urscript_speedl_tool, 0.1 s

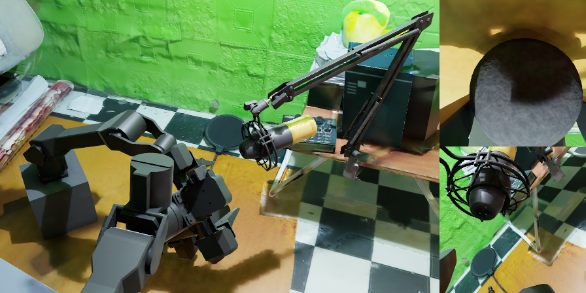R 2 548 540, 58 31 75, 47 63 -62, 85. L -177 881 706, -67 67 33, -43 1 -90, 60. Camera 927, 0 64 76, 100 0 0

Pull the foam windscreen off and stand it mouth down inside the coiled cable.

speedl(in_tool([0.000, 0.000, 0.000, 0.00, 0.00, 0.00]), a=5) # right
rq_move(0) # right
speedl(in_tool([-0.116, -0.062, -0.066, -0.02, 0.69, -0.54]), a=5) # left
rq_move(94) # left
